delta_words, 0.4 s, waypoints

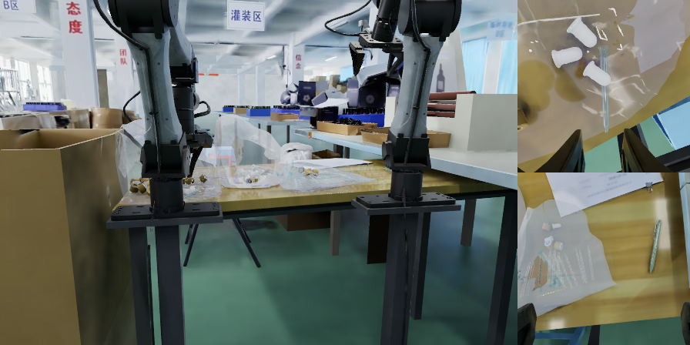R 316 -91 1028, -8 88 47, 98 0 17, 98. L -178 156 833, 0 100 -4, 94 -2 -35, 28. Camera 220, 0 19 98, 100 0 0

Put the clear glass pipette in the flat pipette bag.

L right 5 down 52 away 3 tipaway 1 ccw 1 close 1
